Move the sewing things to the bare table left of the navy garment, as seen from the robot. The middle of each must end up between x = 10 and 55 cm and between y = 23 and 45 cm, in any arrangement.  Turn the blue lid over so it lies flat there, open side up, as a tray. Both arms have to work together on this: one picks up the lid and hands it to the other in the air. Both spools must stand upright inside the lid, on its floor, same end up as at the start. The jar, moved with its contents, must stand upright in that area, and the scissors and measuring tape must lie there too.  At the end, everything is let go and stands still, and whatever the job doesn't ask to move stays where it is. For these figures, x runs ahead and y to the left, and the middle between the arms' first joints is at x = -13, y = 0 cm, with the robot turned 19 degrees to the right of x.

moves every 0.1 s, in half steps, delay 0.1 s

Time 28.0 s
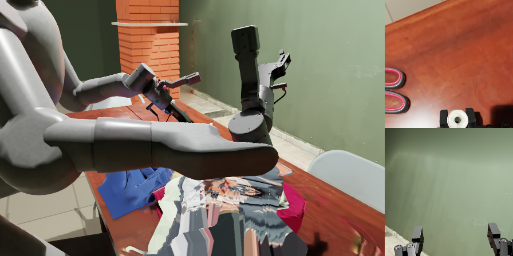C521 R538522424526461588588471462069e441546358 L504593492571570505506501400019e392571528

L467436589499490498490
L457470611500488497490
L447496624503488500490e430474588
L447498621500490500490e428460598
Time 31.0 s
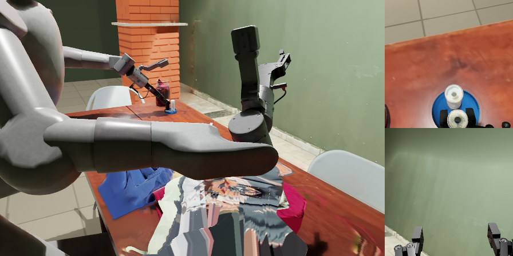C521 R538522424526461588588471462069e441546358 L473598590569569522530500405019e350539564

L502502499500500500519
L502498499500500500514
hold
hold
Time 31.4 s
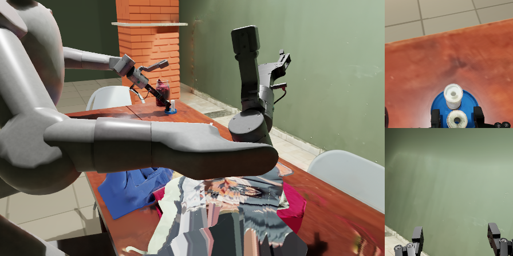C521 R538522424526461588588471462069e441546358 L473599590569569522530500405036e350539564

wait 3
L490472498
L482446494
L489434462501506502500
L499440426501512504500
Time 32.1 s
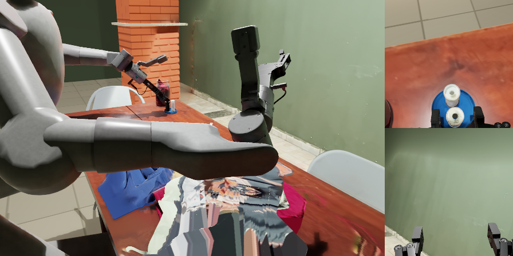C521 R538522424526461588588471462069e441546358 L472592588569570521530500404036e349537565

L520464393502518506505
L536486377502522506505e542534497
L546496364499524506506e558550491
L548492367499522506500
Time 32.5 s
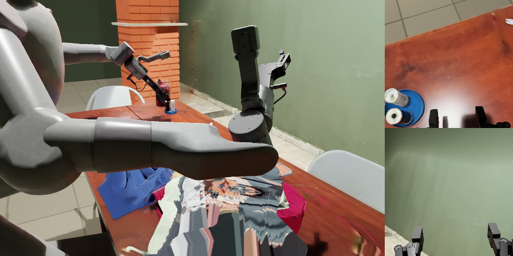C521 R538522424526461588588471462069e441546358 L475587566567573513517502402040e353540564

L547492365499522506505
L549490364501524504500
L547492362499524506506e589538479
L547492362499522506500e593530475
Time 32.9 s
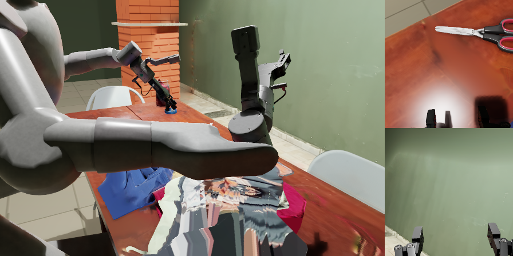C521 R538522424526461588588471462069e441546358 L484587539564577503502503400046e368551560

L545494369501522504505
L544496365499524506500
L544498365501522507505
L546496364499522506500e603498459
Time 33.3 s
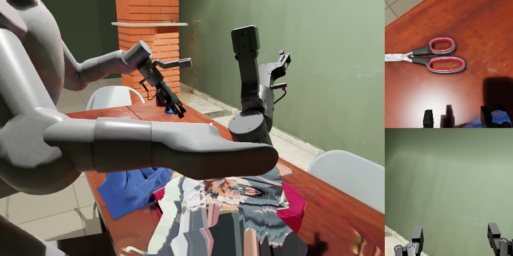C521 R538522424526461588588471462069e441546358 L492587512559580494486504401052e387557552

L546496367499524506505e602482463
L545496375502522506500
L542496369501522507505
L541498365499522508500e597464441
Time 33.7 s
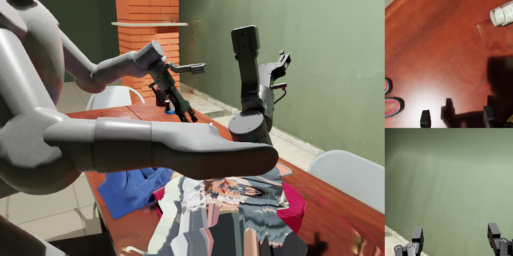C521 R538522424526461588588471462069e441546358 L501587485554583485470502405057e407556541

L542498372501522507505e594454438
L543496373502522506500
L532498404502516506500
L521498431501510504500
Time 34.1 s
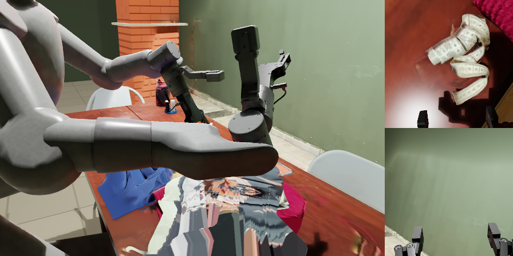C521 R538522424526461588588471462069e441546358 L508587459546586477456500410062e424549529

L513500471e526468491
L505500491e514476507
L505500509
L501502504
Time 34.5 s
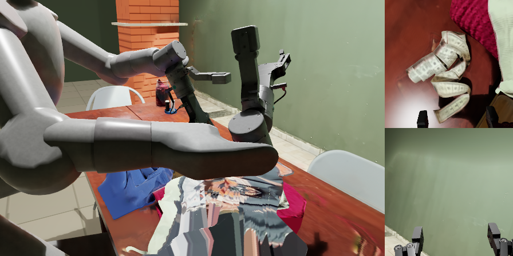C521 R538522424526461588588471462069e441546358 L510586453544586476453500412062e429544525

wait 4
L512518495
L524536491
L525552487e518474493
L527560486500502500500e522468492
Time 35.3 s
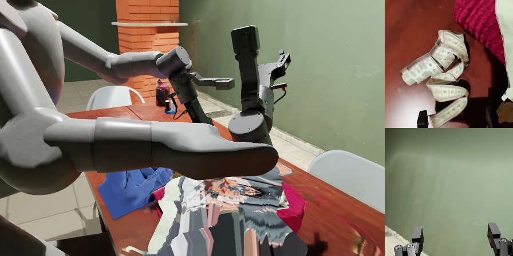C521 R538522424526461588588471462069e441546358 L513592452544586476453499412062e430543524

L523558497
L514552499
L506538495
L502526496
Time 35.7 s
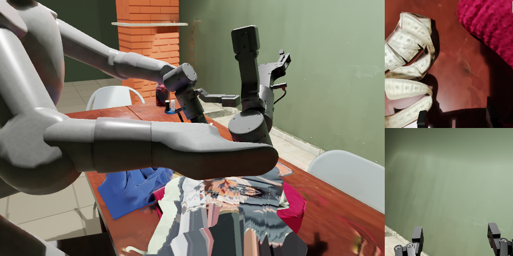C521 R538522424526461588588471462069e441546358 L518602450544586476452500412062e433540522

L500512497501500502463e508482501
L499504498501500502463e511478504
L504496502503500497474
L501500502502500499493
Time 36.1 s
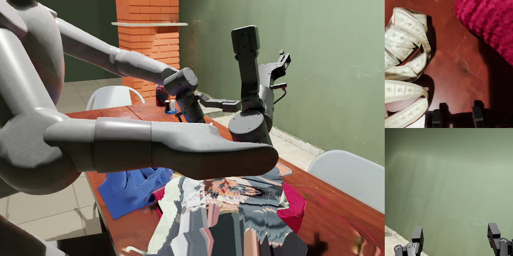C521 R538522424526461588588471462069e441546358 L517605450544587476452500412030e434538522

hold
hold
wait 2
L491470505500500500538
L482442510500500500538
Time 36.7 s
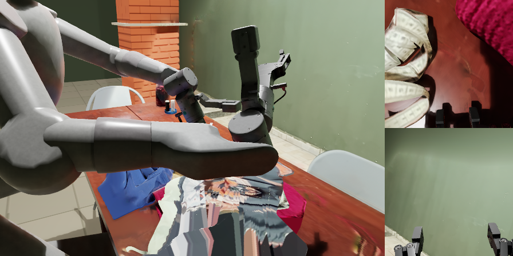C521 R538522424526461588588471462069e441546358 L517604450544587477452500412032e434538523

L512420534494502489527
L543416558489506480508
L553440565490504482500e493456563
L548466549493502485500e495466541
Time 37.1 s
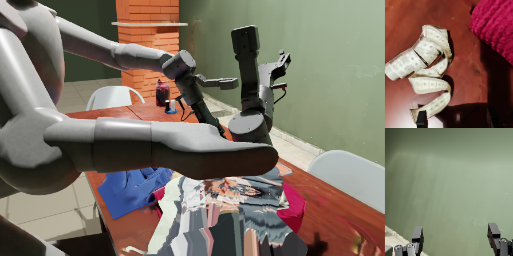C521 R538522424526461588588471462069e441546358 L520590457549582471450499413064e432534532

L527490527498502491500
L509498514
hold
hold
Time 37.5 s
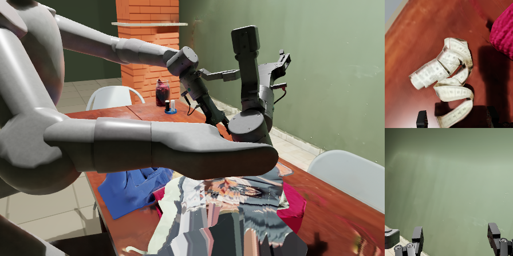C521 R538522424526461588588471462069e441546358 L525587462553579469449500414064e432530536

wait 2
L511516494
L521534488
L524552482500502500500
L523562481
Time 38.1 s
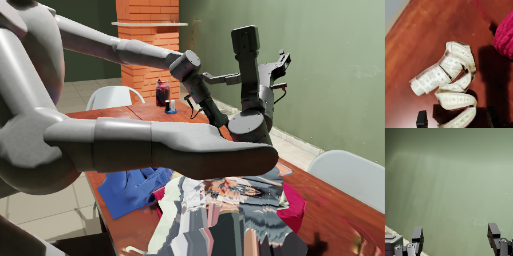C521 R538522424526461588588471462069e441546358 L528591461554578468449500414064e433531533

L518560488
L511554491
L506540495
L502528496
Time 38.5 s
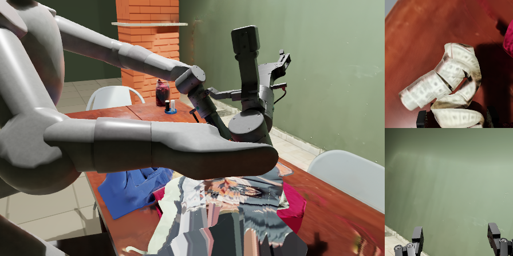C521 R538522424526461588588471462069e441546358 L532602458553578468448500414064e435533527

L500514497498500501462
L499506498498500501462
L499502498501500502472
L499502498501500502473
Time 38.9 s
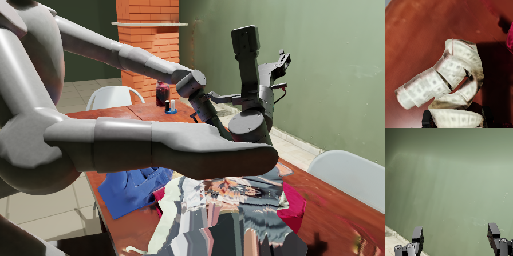C521 R538522424526461588588471462069e441546358 L532604458553578468448500414053e435534525

L499502498500500500475
L498502501500500500475
L498502501500500500476
hold
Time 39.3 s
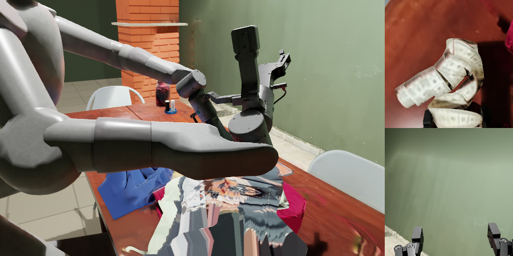C521 R538522424526461588588471462069e441546358 L532604458553578468448500415050e435533525

hold
L498472501
L498444501
L492410519499502498490
L479394538499504498490
L457420574500508497490
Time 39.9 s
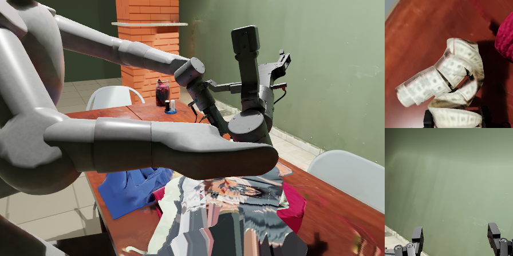C521 R538522424526461588588471462069e441546358 L529593460551579467447499415050e433530532

L437452593500510497490
L427484612502510499490e421494609
L424492609499510498490e412494598
L421498609497510500490
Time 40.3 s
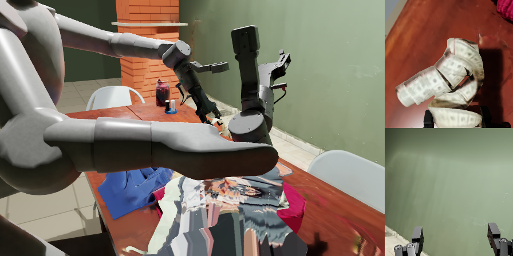C521 R538522424526461588588471462069e441546358 L516585479550579464441500419050e422526552

L423498610500510500490
L423498610502510499490
L424496609502510499490
L423496610500508500490e395478548
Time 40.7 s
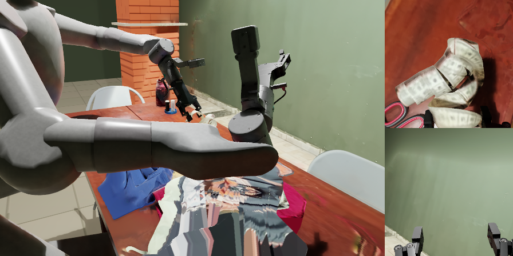C521 R538522424526461588588471462069e441546358 L500585501547579460435500424050e402521568

L424496612500508500490e394480538
L423498610500508500490
L423498610500510500490
L423498610500510500490
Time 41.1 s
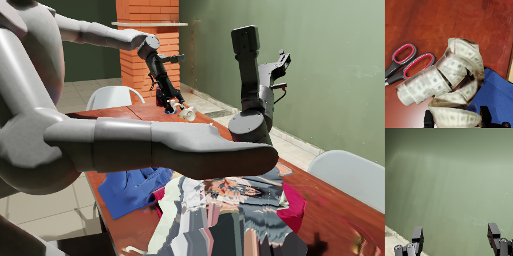C521 R538522424526461588588471462069e441546358 L484584523543579456429500430049e382515575

L425498616502508499490
L424498615502508499490
L424500615500508500490
L422500613500508500490
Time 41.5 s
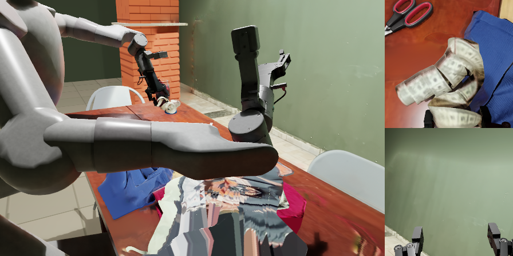C521 R538522424526461588588471462069e441546358 L468584545540578452423500436049e366510576

L422502613500508500490
L422502613500508500490
L422504613501508502490
L432532600501506502490
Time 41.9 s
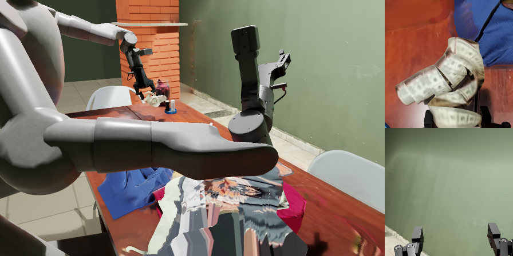C521 R538522424526461588588471462069e441546358 L451584567536578449419500442049e359507575

L443560585501506502490
L463586549
L482598522
L493572504
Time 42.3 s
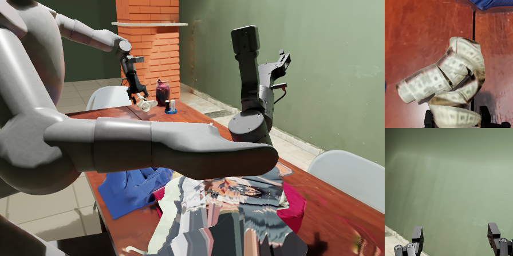C521 R538522424526461588588471462069e441546358 L442597582534579449417500445048e361510576

L496538501e510524500
L503510500500500497518e499516498
L500504497499500498518
L499500498500502500515
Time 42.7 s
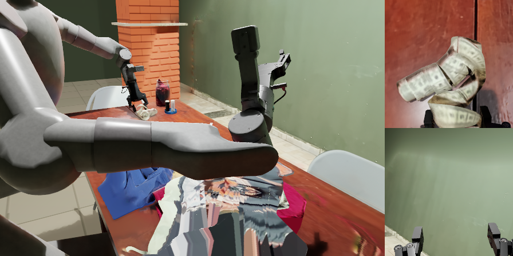C521 R538522424526461588588471462070e441546358 L441604582534579449417500445055e364514576

hold
hold
L504498499
hold
hold
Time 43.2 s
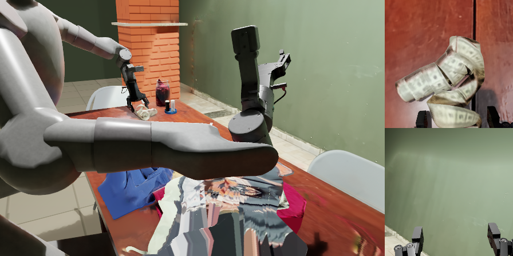C521 R538522424526461588588471462070e441546358 L441604582534579448416500445064e364514576

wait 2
L500470500
L500440500
L534422475511510501500
L565420444523520502500
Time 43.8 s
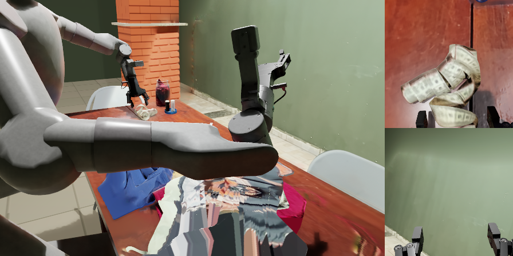C521 R538522424526461588588471462070e441546358 L442597582532580449416499446064e363512576

L598430414527530498500
L604448406528532500500
L611466396528534500500
L611476398530534501500
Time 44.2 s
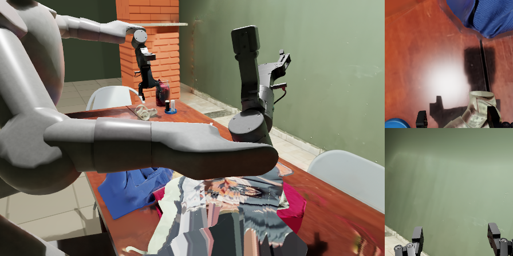C521 R538522424526461588588471462070e441546358 L459586567521590462407506464064e371512576

L608486395531534503500
L608492395531534503500
L607498394531536503500
L608498398531534503500
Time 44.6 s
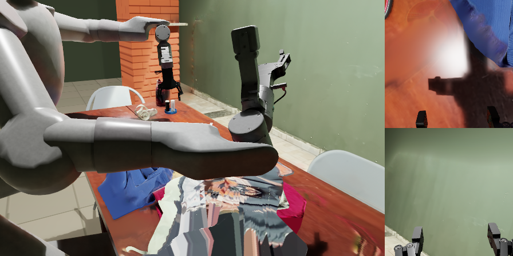C521 R538522424526461588588471462070e441546358 L481584547511597480401509489064e396515571

L606504399532532505500
L606506405534532503500
L604514406532534505494
L603518408532532505494e619474340
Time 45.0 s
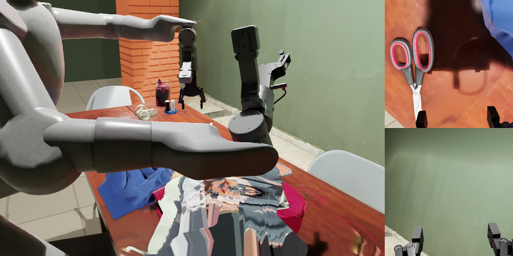C521 R538522424526461588588471462070e441546358 L503586527506600501401506515064e424510553

L578516431527524504493
L556512454520516502500
L524508482508506501500
L505506491
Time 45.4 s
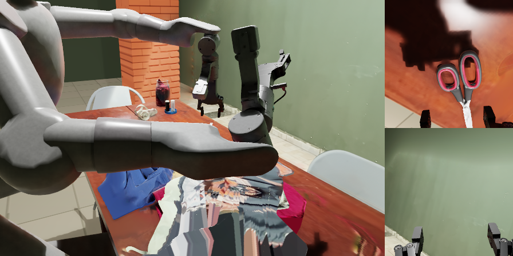C521 R538522424526461588588471462070e441546358 L517588514505599516405500531057e440508528

L500504503
hold
hold
hold
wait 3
